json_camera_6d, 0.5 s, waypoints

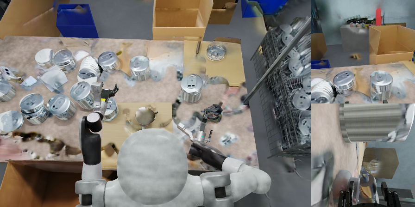R 312 66 1344, 31 -81 49, 1 -52 -86, 56. L -254 -97 1172, 12 -74 66, 99 11 -6, 69. Camera 1328, -2 -42 -91
{"right": {"position": [0.312, 0.066, 1.344], "rotation": [-0.951, -0.271, 0.150, 0.012, -0.516, -0.856], "gripper": 0.056}, "left": {"position": [-0.254, -0.097, 1.172], "rotation": [0.029, -0.665, -0.747, 0.993, 0.107, -0.056], "gripper": 0.069}}

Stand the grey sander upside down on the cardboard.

{"right": {"position": [0.315, 0.052, 1.350], "rotation": [-0.953, -0.267, 0.145, 0.012, -0.511, -0.860], "gripper": 0.000}, "left": {"position": [-0.254, -0.097, 1.172], "rotation": [0.029, -0.665, -0.747, 0.993, 0.107, -0.056], "gripper": 0.069}}
